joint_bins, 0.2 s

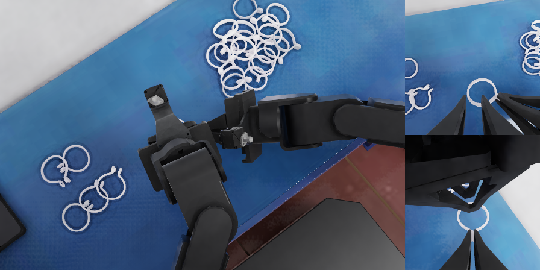R joints -15 21 47 -90 2 16 12, 515 14 79, 57 72 -39, 81 -42 41, 3. L joints 19 -16 -52 102 17 41 -70, 523 59 99, 54 -13 -83, -22 -98 1, 19. Torso joints 40. Base. Camera 328 142 885, 21 -15 -97, -59 -80 0

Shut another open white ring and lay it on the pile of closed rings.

129 137 126 127 122 129 126 0 128 116 134 130 138 122 132 51 128 128 128 128
